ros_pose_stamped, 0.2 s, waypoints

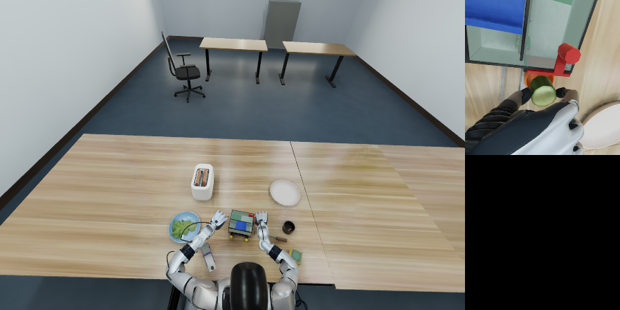R 393 -111 94, 21 -12 -97, 98 7 20, 31, tips 7 76 135, 8 121 135, -5 80 89, -20 82 88, -33 86 82. L 344 106 150, 21 -15 -96, 80 -54 26, 30, tips -5 77 132, -6 122 132, 7 81 87, 20 83 85, 34 87 79. Camera -50 65 1147, 68 1 -74, 6 -100 3
right_pose: {position: {x: 0.3929, y: -0.1114, z: 0.0935}, orientation: {x: 0.682, y: 0.721, z: 0.026, w: 0.118}}
right_gripper: {position: 0.0314}
right_thumb: {thumb_x: 0.0074, thumb_y: 0.0758, thumb_z: 0.1349}
right_index: {index_x: 0.0081, index_y: 0.1214, index_z: 0.1352}
right_middle: {middle_x: -0.0053, middle_y: 0.0795, middle_z: 0.0892}
right_ring: {ring_x: -0.0197, ring_y: 0.0819, ring_z: 0.0876}
right_little: {little_x: -0.0334, little_y: 0.0856, little_z: 0.0819}
left_pose: {position: {x: 0.3435, y: 0.1064, z: 0.1498}, orientation: {x: 0.875, y: 0.466, z: 0.059, w: 0.119}}
left_gripper: {position: 0.0304}
left_thumb: {thumb_x: -0.0046, thumb_y: 0.0775, thumb_z: 0.1324}
left_index: {index_x: -0.0062, index_y: 0.1222, index_z: 0.1322}
left_middle: {middle_x: 0.0068, middle_y: 0.0810, middle_z: 0.0870}
left_ring: {ring_x: 0.0202, ring_y: 0.0827, ring_z: 0.0848}
left_little: {little_x: 0.0341, little_y: 0.0872, little_z: 0.0787}

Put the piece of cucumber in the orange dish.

right_pose: {position: {x: 0.3927, y: -0.1101, z: 0.0814}, orientation: {x: 0.715, y: 0.689, z: 0.019, w: 0.116}}
right_gripper: {position: 0.0153}
right_thumb: {thumb_x: 0.0074, thumb_y: 0.0756, thumb_z: 0.1350}
right_index: {index_x: 0.0079, index_y: 0.1206, index_z: 0.1351}
right_ring: {ring_x: -0.0197, ring_y: 0.0819, ring_z: 0.0877}
left_pose: {position: {x: 0.3436, y: 0.1065, z: 0.1497}, orientation: {x: 0.875, y: 0.466, z: 0.059, w: 0.118}}
left_gripper: {position: 0.0330}
left_thumb: {thumb_x: -0.0045, thumb_y: 0.0779, thumb_z: 0.1322}
left_index: {index_x: -0.0060, index_y: 0.1215, index_z: 0.1321}
